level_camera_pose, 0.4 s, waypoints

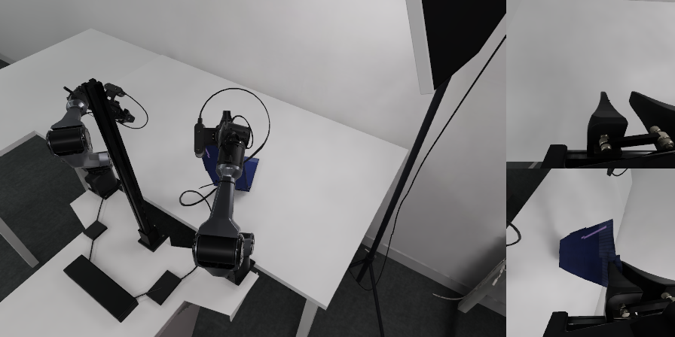R -80 677 767, -19 65 73, 1 -74 67, 12. L -469 842 1065, 35 77 53, 84 -1 -55, 41. Camera 1002, 1 73 69, 100 -1 0
R480669442481565573501426567012 L383710516535577553584499445041

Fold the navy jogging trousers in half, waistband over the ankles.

R480679432482574565502434575000 L383711516535578552584499445041
